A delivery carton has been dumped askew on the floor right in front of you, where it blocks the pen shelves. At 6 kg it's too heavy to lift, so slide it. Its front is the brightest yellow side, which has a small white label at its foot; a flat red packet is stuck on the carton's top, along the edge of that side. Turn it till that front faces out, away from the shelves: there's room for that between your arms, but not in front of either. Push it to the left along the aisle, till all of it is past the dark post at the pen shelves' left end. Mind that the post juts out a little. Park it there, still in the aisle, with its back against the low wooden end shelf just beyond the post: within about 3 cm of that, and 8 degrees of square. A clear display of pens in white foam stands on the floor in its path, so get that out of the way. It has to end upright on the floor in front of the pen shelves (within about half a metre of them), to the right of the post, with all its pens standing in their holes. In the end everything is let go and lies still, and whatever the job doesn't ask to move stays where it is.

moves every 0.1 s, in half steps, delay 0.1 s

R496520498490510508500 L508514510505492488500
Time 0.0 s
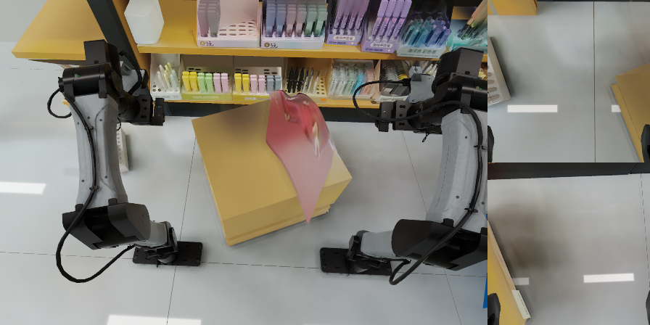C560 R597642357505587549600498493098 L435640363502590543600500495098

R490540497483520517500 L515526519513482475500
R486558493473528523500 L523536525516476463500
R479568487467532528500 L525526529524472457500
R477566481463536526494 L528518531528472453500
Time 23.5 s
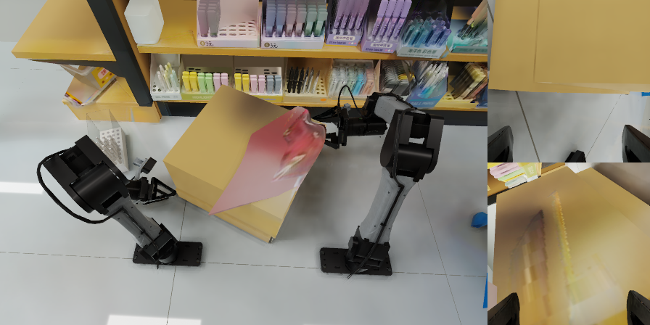C560 R553677381403522510518593468072 L444694332587549507549416478073

R479496513534492502500 L539454480487500471500
R476496509532492502500 L539454482487498471500
R478496509530492503500 L535454484485496471500
R480496509528494503500 L533454486487496473500
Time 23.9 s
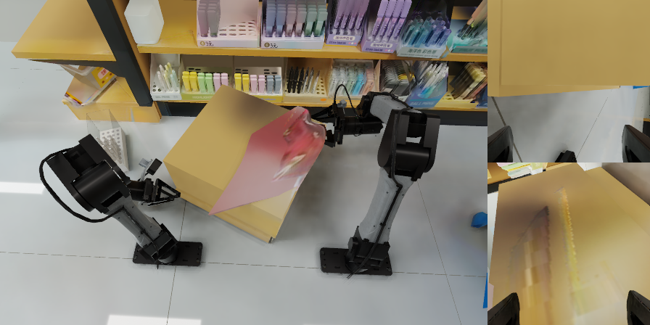C560 R550677381402520508518596477072 L448693331589545504544414476073

R482496509526494503500 L531454486487496475500
R480496507526494503500 L531454486485496475500
R482494507524494503500 L527454487485496475500
R486496507522496501500 L521456489487496477500
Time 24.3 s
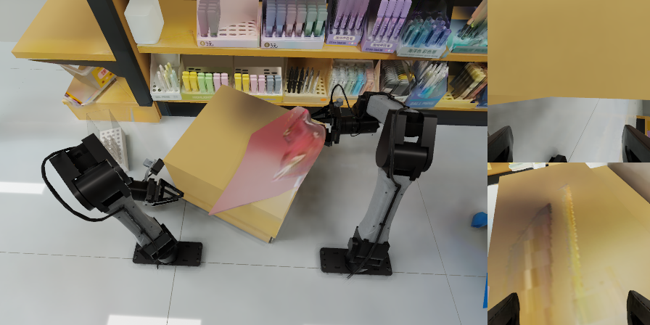C560 R547677381402519506518597482072 L451692331591542502541412476073

R492496506520498501500 L517460489487494479500
R496496508518498501500 L513462489485494481500
R496494506516498501500 L513462489485494481500
R496492506514498501500 L511462489485494483500
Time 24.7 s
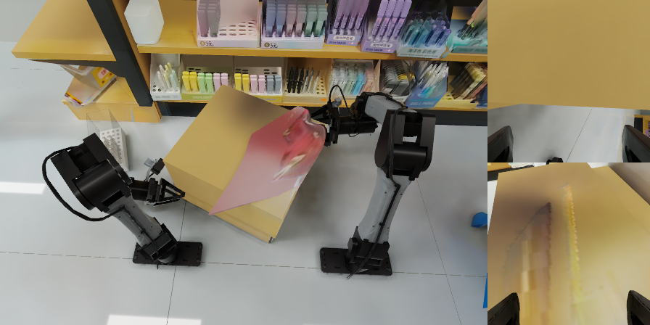C560 R547677381402519506518597485072 L451691331591541502540412475073

R496494506512498501500 L511462489485494483500
R498494506510500502500 L509466490485494483500
R498494506508500502500 L509470490487496485500
R500496504 L508476492489498489500
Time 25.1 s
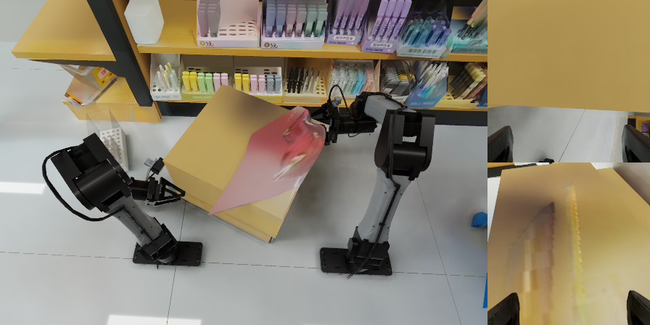C560 R546677382402518507517598490072 L452689330593537503537410478073

L508480492490498491500
L508482492490498491500
L506482492492500492500
L506484492492500492500
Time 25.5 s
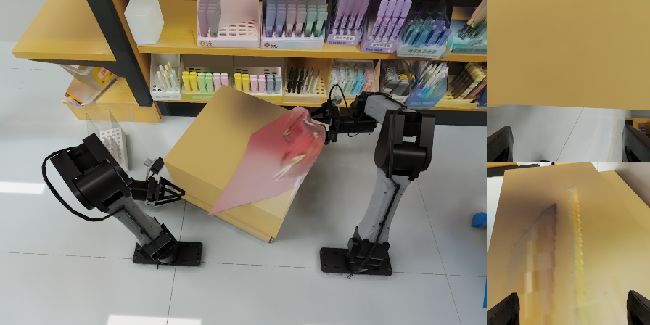C560 R546677382402518507517598491072 L452689330593536503536409479073

L506484492492500492500
L506484492492500492500
L506484492492500492500
L508484492492502492500
L508484492492502492500
L508484492492502492500
L508484492492500492500
L508484492490500493500
L508484492490500493500
L508484492490500493500
L508484492490500493500
L506484492490500493500
R499500488 L508472500488500491500
R497498478 L514464509483500487500
R493500470 L515462517485498487500
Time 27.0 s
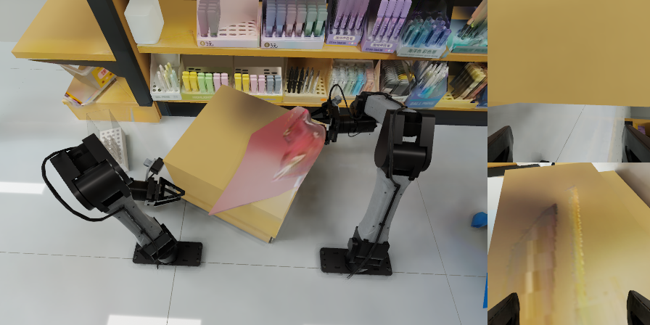C560 R546676381402518507517598491072 L452689331593537503536409479073

R490502468496498500500 L515462523487496487500
R484508467490496498500 L511458527489488483500
R478514463482492499500 L508456534493480478500
R473516447470490497500 L506452546501472476500
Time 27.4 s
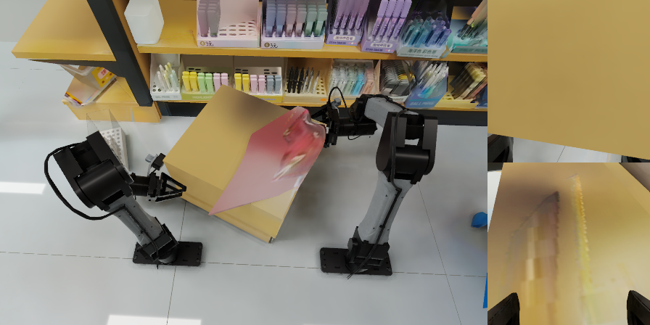C560 R545676378402518506517598491072 L453688333593536503536409480073

R463518432456486496500 L507446564511464473500
R460520420452484496500 L508442574515462471500
R455522406446484495500 L506440584521458471500
R459522404448486495500 L508440586521460473500
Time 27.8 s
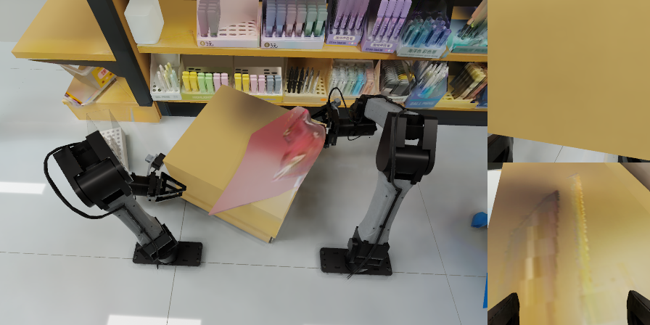C560 R545676378402517507516598492072 L453688333594535503535408481073

R461520402448486495500 L510440588523462475500
R465520400448486493500 L512440587525464475500
R465520398448486493500 L514442589529464475500
R465522396446486493500 L514442589531466474500
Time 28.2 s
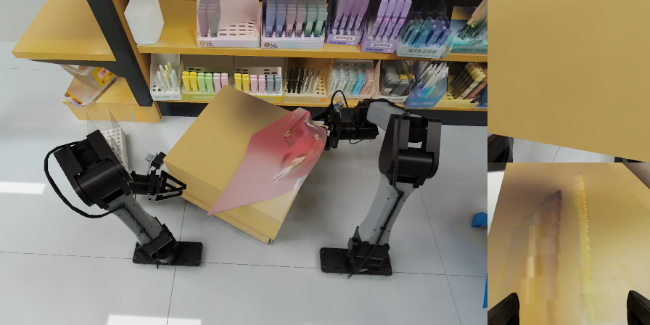C560 R547675376402516509515599492072 L453687334594535502535408482073

R465520396448488493500 L517442591531466474500
R465520396446488493500 L517442591531466474500
R465522396446488493500 L517442591533464472500
R463522398446486493500 L517444591533464472500
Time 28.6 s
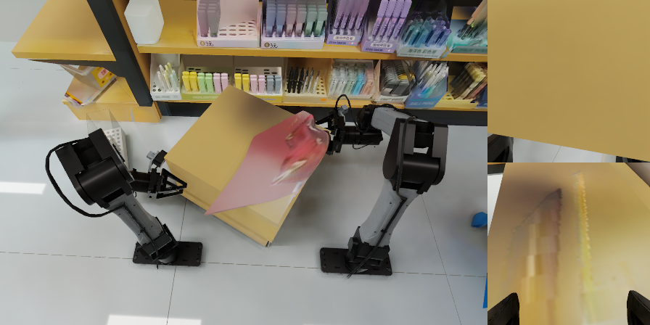C560 R549675372402516513515598491072 L454686335593536500535408480073

R461524398446486495500 L519444593533464472500
R461522398446486495500 L521444593533464472500
R461522396448488497500 L519444593533464472500
R461522396446488497500 L521444595533464470500
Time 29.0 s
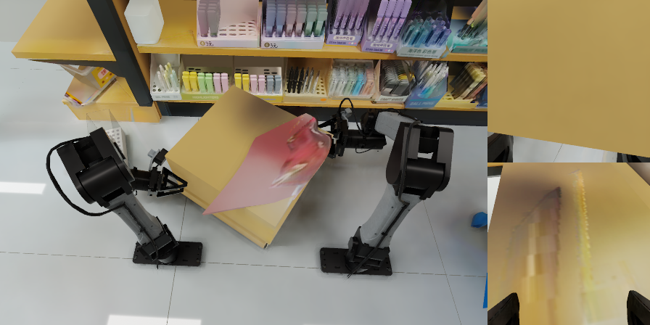C560 R550675369403517516515598490072 L454686336594535499534409479073

R461522398446488497500 L521444595533464470500
R459522400446488497500 L523444595533464470500
R459522400448488499500 L523444595533464470500
R459522400448488501500 L521444595533464470500
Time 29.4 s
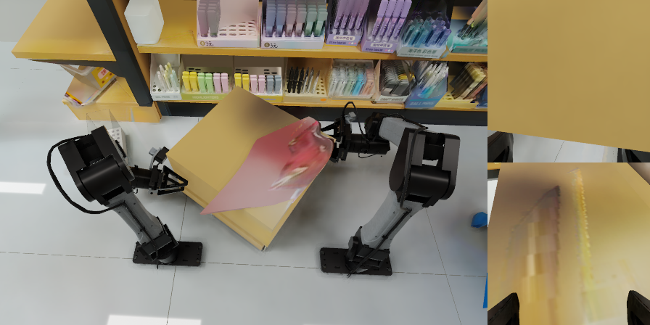C560 R552675366403518519516598488072 L454686337594535497533409477073

R457522402448488501500 L521442595531464470500
R455522402448488501500 L521442595530464468500
R455522402448488503500 L523442595532464468500
R459522402448488503500 L525444597530464468500
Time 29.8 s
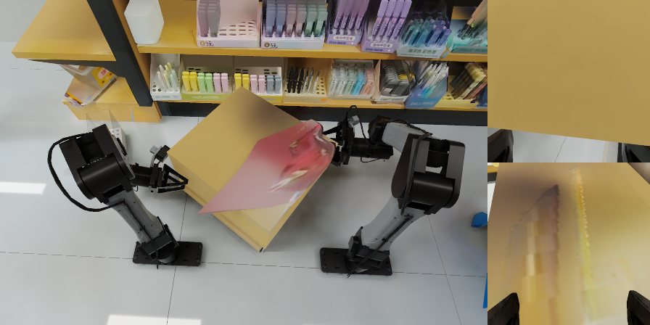C560 R553675363404519522516598487072 L455685338594534496532408476073

R465520404448488505500 L527444595530464468500
R465520402448488505500 L533444596530464468500
R465520402448490505500 L543442602532462466500
R467520402448492505500 L543442602532464468500
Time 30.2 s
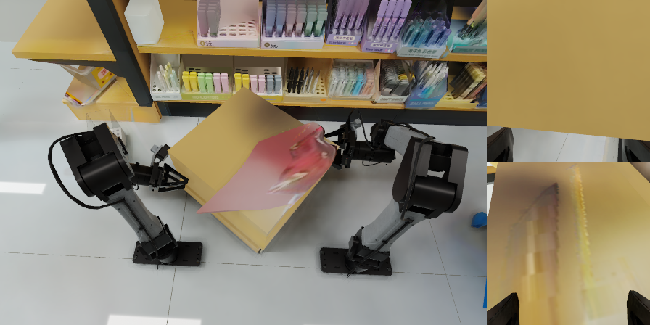C560 R554675361405518524516598487072 L455686339594534494532409474072

R465520402448492505500 L541442600530462466500
R465520406448492507500 L543440604530462464500
R463520408448490507500 L539440600528462465500
R459520410448490509500 L539440600528460463500
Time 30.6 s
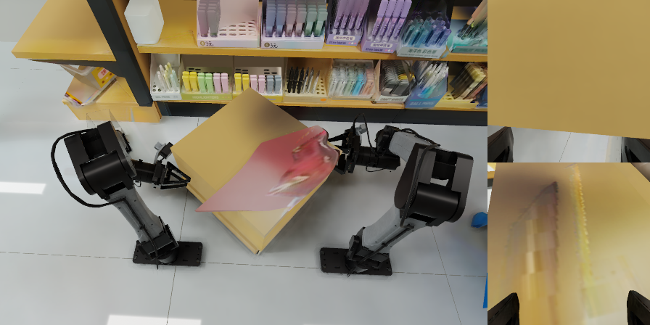C560 R556675358406519527515598486072 L456686340593535492531409473072

R461520408448490509500 L545436606530460460500
R463520408448492509500 L543438606528462463500
R461518408448492509500 L541438602528460463500
R461520410446492509500 L547434608530460460500
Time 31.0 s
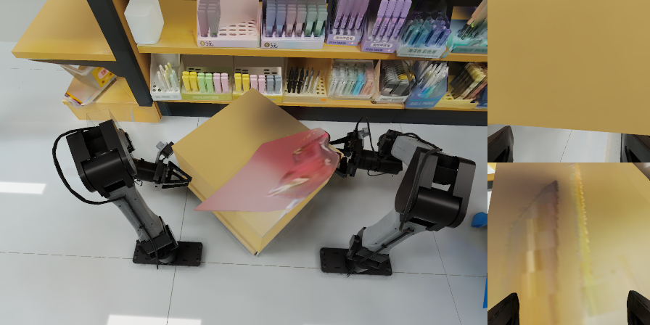C560 R557675355406518529515598485072 L457686341594534491530409472072

R464518412448494509500 L545434608528462463500
R462518412448492511500 L543436604526460461500
R460520412447492513500 L543436600526460461500
R458520412447492513500 L545438600524460461500
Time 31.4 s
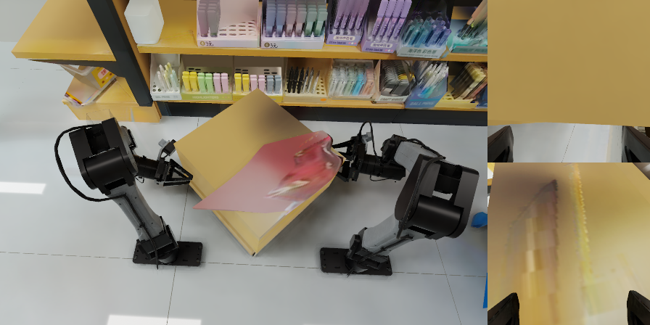C560 R558675353408519533515598484072 L458686343594533488529409470072

R457518410447492513500 L545438600526460461500
R458516412447494515500 L547438598526460461500
R458516414447492515500 L547440598524460461500
R456518414447492517500 L547440596524462463500
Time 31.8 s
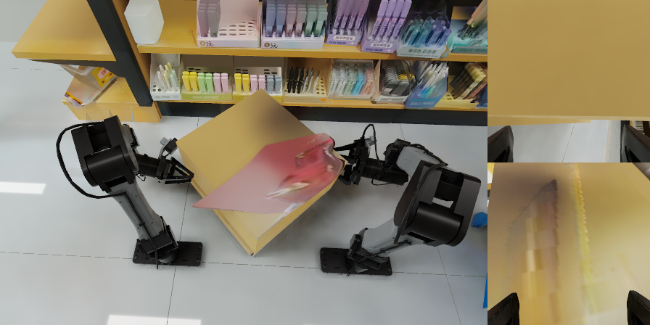C560 R560675351409520537514598483072 L459686344594532487527409469072

R456516414447492517500 L547440596524462463500
R454518412447494519500 L549440594524464463500
R456514414447494519500 L549442594524464463500
R454516414447494519500 L551442594522464463500
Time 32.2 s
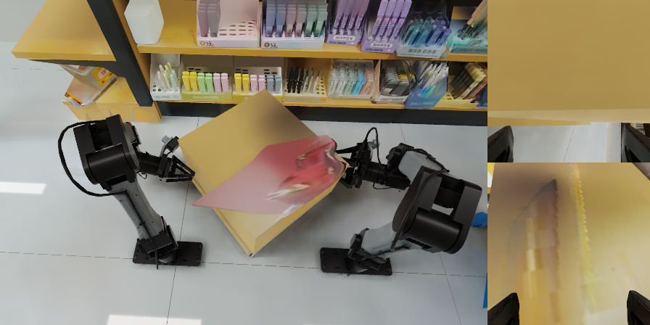C560 R560675348411520540514598483072 L460686345594532486527409468072

R454516414447492521500 L555440597524464461500
R454518414445494521500 L555440595522466461500
R454516416445494521500 L555440591520464461500
R452516414445494523500 L554442589520464461500
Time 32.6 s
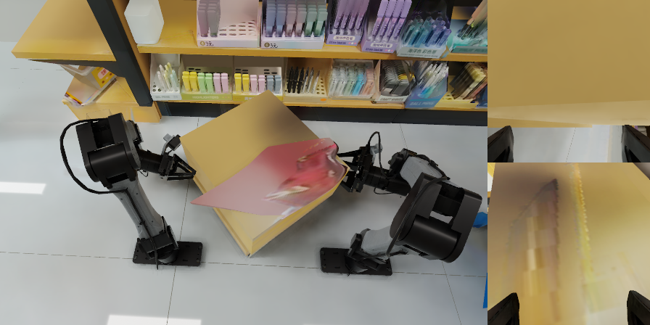C560 R561675346412520543513598482072 L460686347593532485526409467072

R452514416445494523500 L554442589520466461500
R450516416445494525500 L554442587518468461500
R452516416445494525500 L558442589518468461500
R450516416445494525500 L558442585516470461500
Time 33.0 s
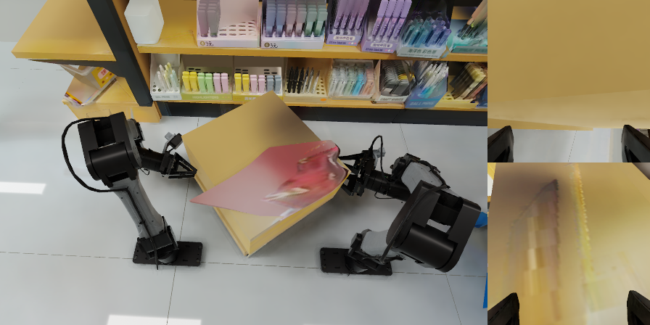C560 R562675344414519547512598482072 L461686348593532484525410465072

R448516416445494527500 L558444583516470461500
R448516416445494527500 L558444583516470461500
R448516418445494527500 L560444583514470461500
R448516418445494527500 L568440585514472459500
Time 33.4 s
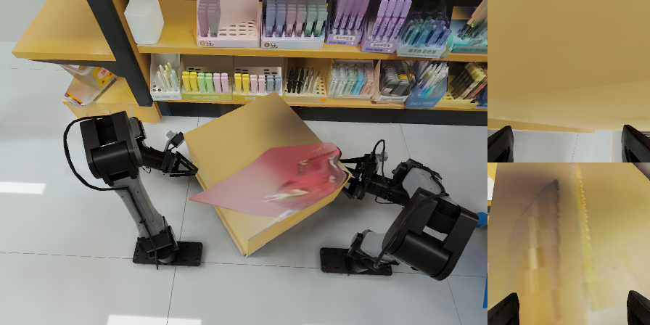C560 R562675342415519550511598482072 L461686349593532484525410463072

R450516420445496527500 L566440583512474461500
R448520414443490525500 L564442583512470459500
R448522410441484521500 L573438591514470457500
R450522414441484519500 L568438585512470459500
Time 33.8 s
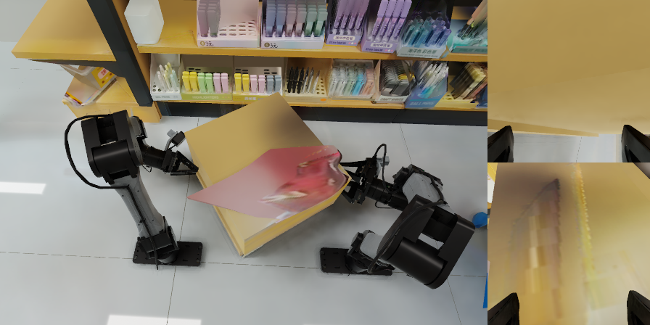C560 R562675339417519552511598482072 L462687351593533482524411461072

R448522420441482519500 L572436581512470459500
R457522434451486516500 L560440571508474466500
R463522450459488514500 L553446557504476468500
R470520461469490512500 L546452548501478472500
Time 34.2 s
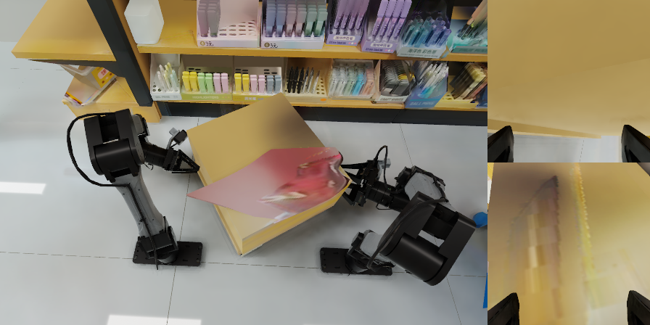C560 R562675338417520552511597480072 L462687352593533482524412460072

R477520471474492509500 L542454540499480474500
R479520473476494509500 L542456540499482474500
R483518479480494507500 L538458534497484478500
R487516485484496507500 L536462530497486480500
R491516488486498505500 L531464526495488482500
R496514492490498504500 L529466523495490482500
R500512496494500502500 L527468519493490484500
R502510502496500502500 L523472513493492486500
R504508504498502500500 L523472513491494488500
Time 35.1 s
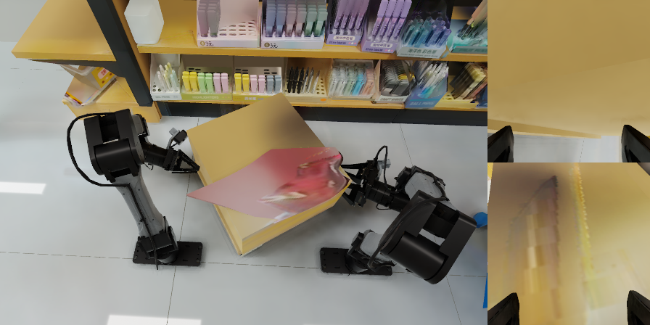C560 R562675338417520552511597480072 L462687352593533482524412460072

R504508502 L523472513491494488500
R504508502 L523472513491494488500
R502508500 L523472513491494488500
R502508500 L523472513491494488500
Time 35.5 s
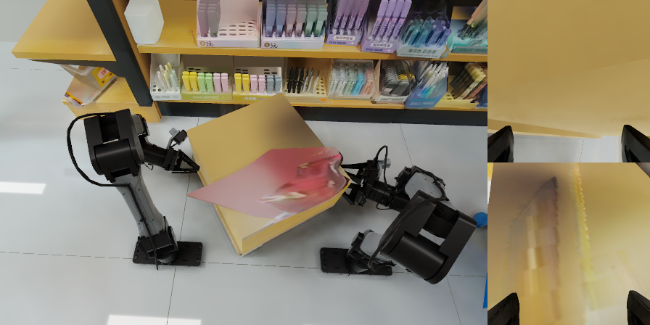C560 R563675339417520552511597480072 L462687352593533482524412460072

R500500500500500500500 L500500500500500500500
hold
L500498500
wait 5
R504502504 L487496481496488504500
R510502505 L474494461494476508500
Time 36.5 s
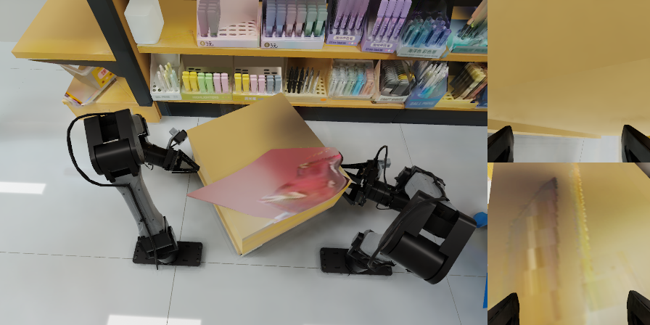C560 R563675339417520552511597481072 L463687351593533482524411460072

R512504509498500498500 L472492451493464512500
R513508511 L472492461495458516500
R508510510498500496500 L479504475497456518500
R506514508496500496500 L480518491499454518500
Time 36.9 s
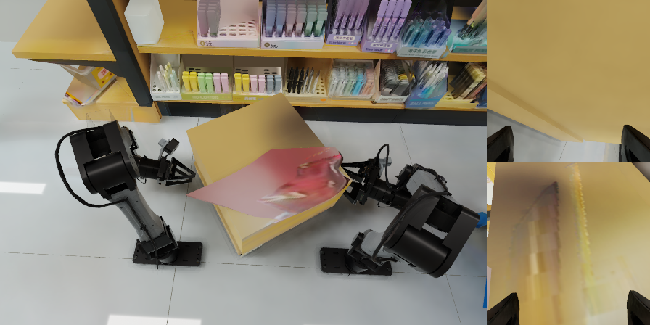C560 R564675340417519552510597480072 L460683340594533497532408478072

R504514508496500494500 L475530511503452520500
R504514508494500494500 L469534528509450522500
R502514506494502494500 L464534540511448521500
R500516506494500494500 L460532546513446519500
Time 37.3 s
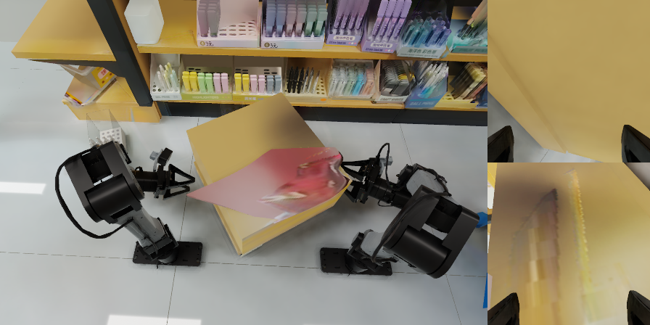C560 R565675341418520554511597479072 L459683336591538515539408498072

R498518504494500494500 L455528554515446517500
R498522502492500496500 L449524561515444515500
R498524502492500496505 L443514569515444515500
R498522502492500494505 L440506573515444513500
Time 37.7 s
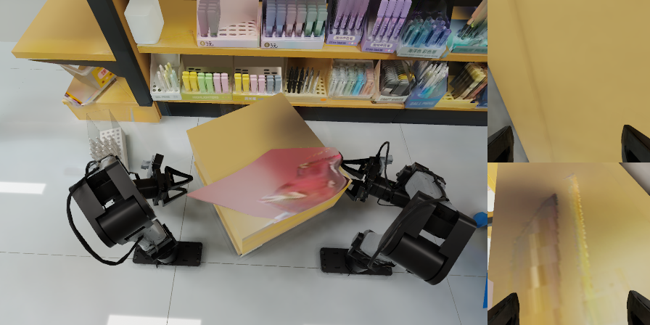C560 R565676342419521554511597479074 L456685337584542535539409515072

R498522504494500494505 L436496579517446511500
R498522504494500494500 L434488581516448509500
R500524506494500494500 L438478581516452509500
R500524508492500492500 L442470579517454511500
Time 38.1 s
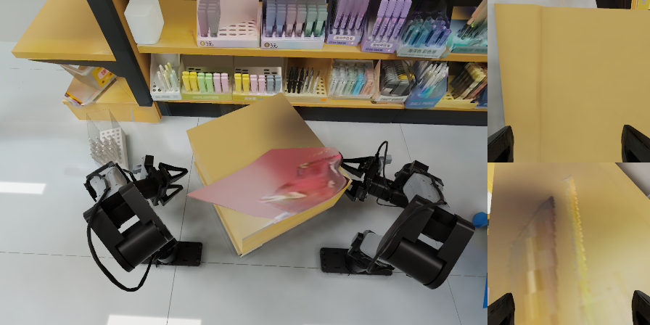C560 R565676343419522554511597477079 L452684342573544552533410530072

R502526508492502492500 L452462576517458511505
R502528510492502492500 L458458574517462511505
R502528510492502492500 L465456570517462513500
R503528512492502490500 L467456568517460513500
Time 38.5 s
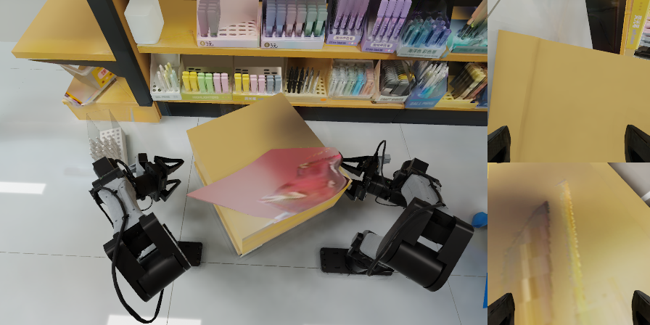C560 R565678344419524554512596475079 L451681345564545562524412540076

R503526512494502490500 L471454566521458513500
R502524510494502490500 L473446565527454511500
R500524510494502492500 L477442563532450504500
R498522508494502492500 L477436561538448502500
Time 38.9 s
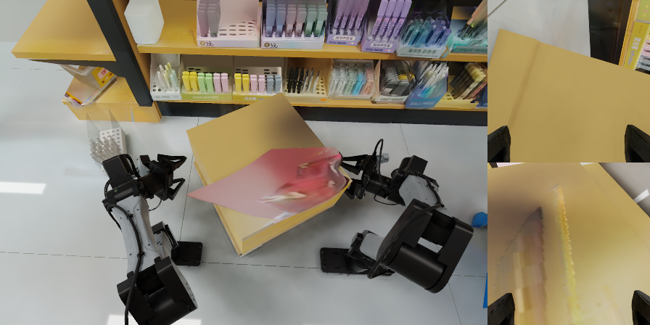C560 R565679346420527554513595473079 L455681346555548568516414548076

R500520506496502492500 L471432562540456502500
R500518506498504492500 L469424562546456498500
R500518504498504492500 L471422560550456494500
R498516504498502494500 L477418553554462495500
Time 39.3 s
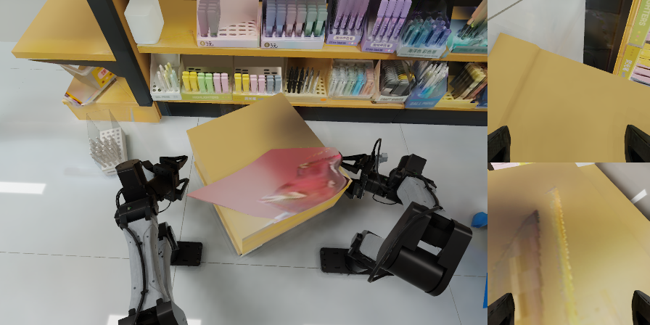C560 R564680346420528554514595471079 L456682347544546577504413550076

R498514504498502494500 L481410553556466491500
R496516502498502494500 L481406553558466489500
R494516500498502494500 L488404551559468487500
R498514502498502494500 L484398547558472491500
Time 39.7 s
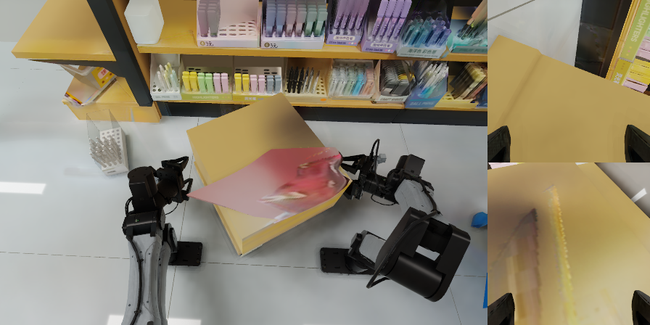C560 R563680346420528553513595470079 L458685348539541583494411546076

R502514504498502494500 L478392545556476493500
R504514504498502494500 L474390543554480497500
R504514504500502494500 L478392539552486499500
R502514504500502494500 L484394537552490501500
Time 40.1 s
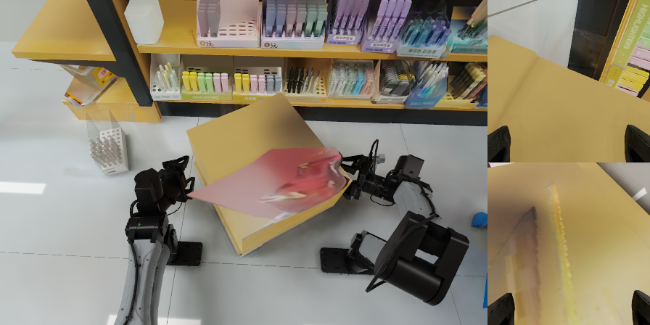C560 R563680346420528554513594470079 L457684349535538586489411544076

R502514504500502494500 L486396535552492503500
R502510502 L490398533550494504500
R502504502 L493406528546496504500
L495416524540498502500
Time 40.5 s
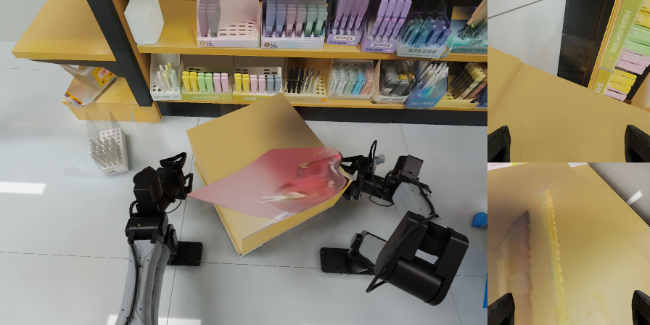C560 R563682346422530554515594469079 L456681351531533589488408538076

L497424522536500502500
L499432518532500502500
L501440514528500503500
L503450512524502501500
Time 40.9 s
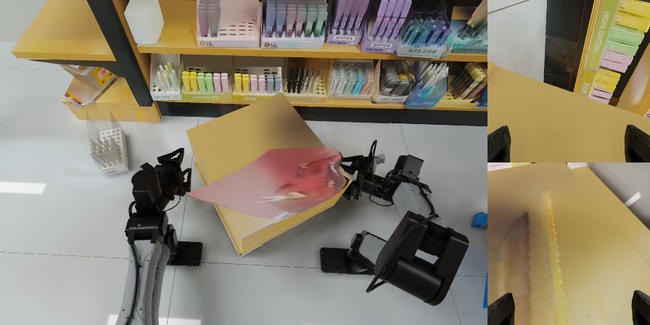C560 R563682346422531554516594470079 L455677352530526592488406531076

L500458510520500501500
L500468506516500501500
L504478504510502500500
L500488502
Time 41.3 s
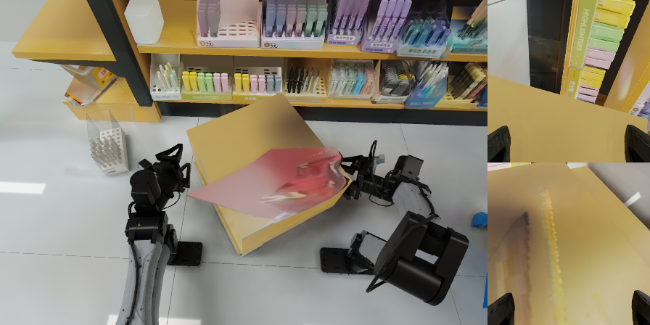C560 R563682346422531554516594470079 L455672353530519593488404524076

L500496500
L502500500
L504502500
hold
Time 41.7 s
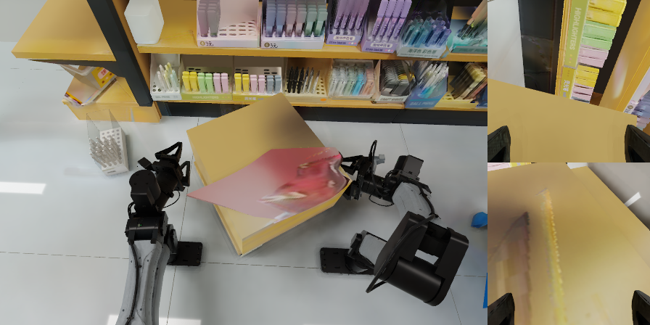C560 R563682346422531554516594470079 L455671354530518594488403522076

hold
hold
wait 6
R490498493 L510500502
R477498487 L522500507
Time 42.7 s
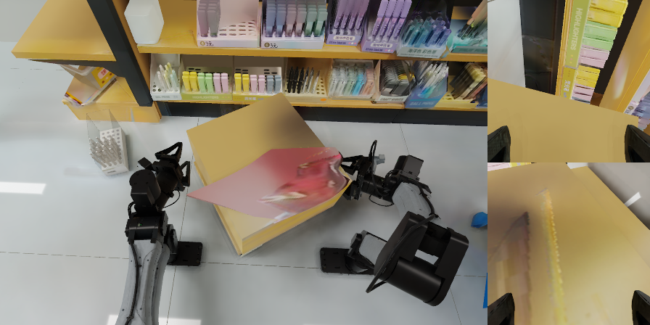C560 R563682346422531554516594470079 L456672354531518593488403523076

R473496483498498502500 L526498507500502500500
R479496489 L516494509
R481496487494496508500 L510488502506500500500
R471496477491488516500 L514484495508506498500
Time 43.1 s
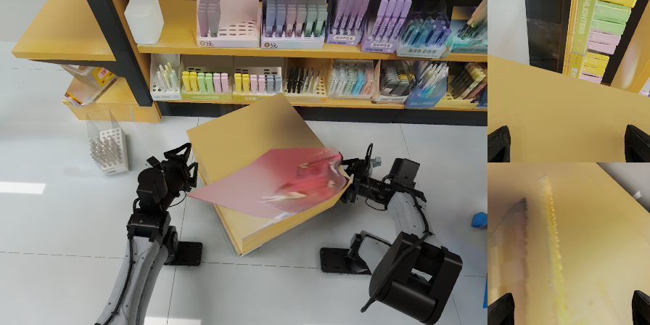C560 R560682344422531555516594470079 L461673354535520592489404525076

R458492462487480527500 L529482489508518496500
R445488449484472535500 L547480484508530494500
R437486441482470541500 L563466483514540493500
R431484433480468545500 L579452480522552491500
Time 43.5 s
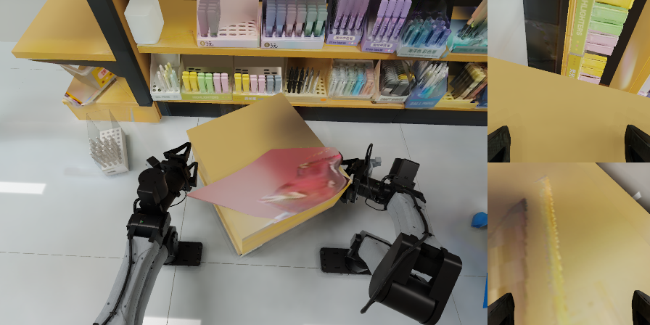C560 R560682344421530554516594470079 L461672354535520592490404525076

R431486431480472543500 L579450484524552491500
R430486429480472543500 L577446482524554491500
R430486427478470543500 L587444486526560491500
R428486427478468543500 L582448494526558491500
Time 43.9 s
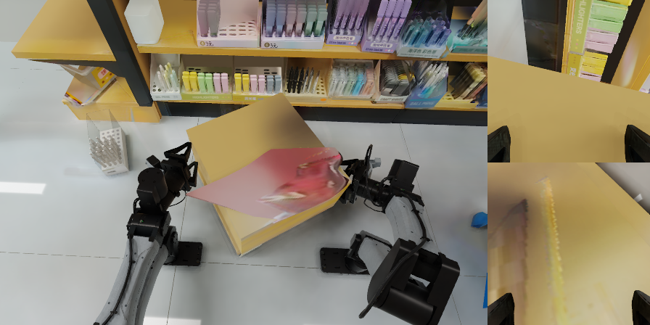C560 R559682343422530556515594471079 L461672355536520591493403524076

R426486428478468541500 L580446490526556491500
R426488426478468541500 L581444482525556489500
R426488424474468541500 L581444478527558489500
R426490424472466541500 L583444476527558489500
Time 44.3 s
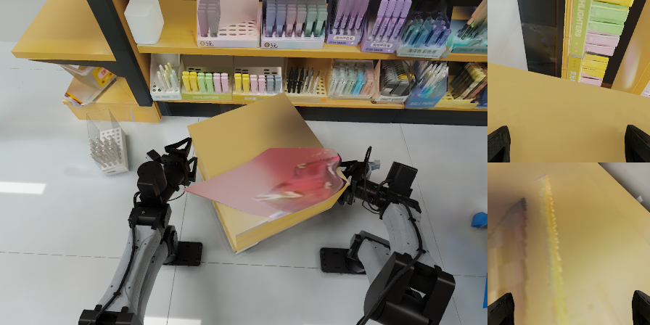C560 R558682343424530558514594469079 L461673359537520591494403523076

R426492420468464544500 L583444478527560489500
R424494416464464544500 L581442474528560491500
R426494414464464544500 L591444477528566491500
R424494414462464542500 L585440484530564491500
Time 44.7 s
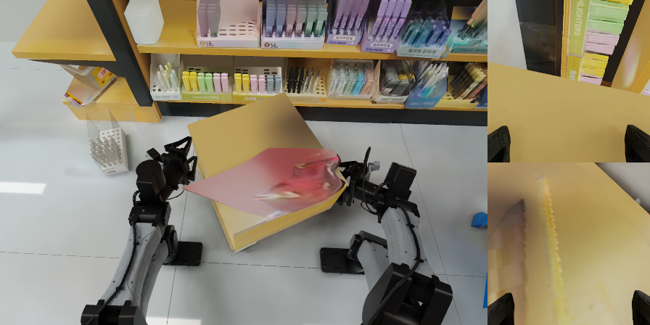C560 R558682342426532558515593467079 L460673360540519590495403522077

R424494414462464542500 L583440480530562491500
R424494416464464542500 L583440472528562491500
R424494416464464540500 L581440470528562491500
R424494414462464540500 L581440468528562491500
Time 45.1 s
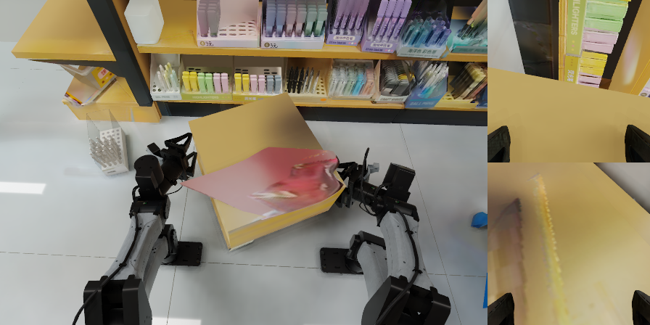C560 R557682341427535559515592463079 L460673363543517589496402520077

R424494414462462540500 L581442470528562493500
R422492414462462540500 L581442470528562493500
R422492414462460540500 L581444472526562493500
R420492414462462540500 L581446474526560493500
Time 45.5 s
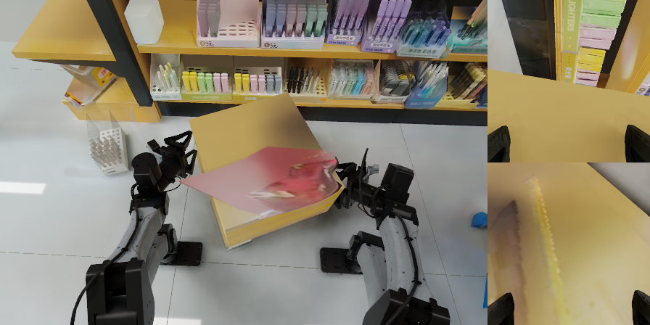C560 R556682340430539560515590459079 L460673365547514587497402518077

R422492414462460540500 L581446472524562495500
R424490412462460540500 L581446470524562495500
R420492412460460540500 L581448472522562495500
R416492414460460540500 L579450472520560495500
